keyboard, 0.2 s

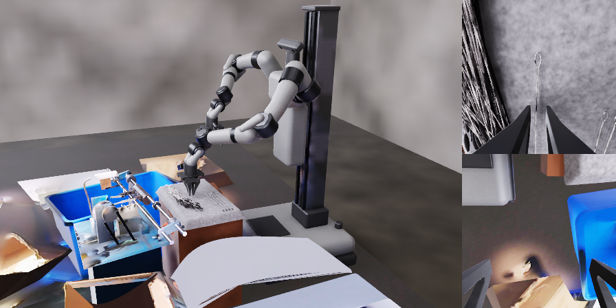R -91 691 2028, -1 100 -1, -93 -2 -36, 89. L -170 812 1742, 0 100 -1, 90 1 45, 14. Camera 830, 0 34 94, 100 0 0

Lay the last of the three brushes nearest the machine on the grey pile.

L> a1 f3 s1
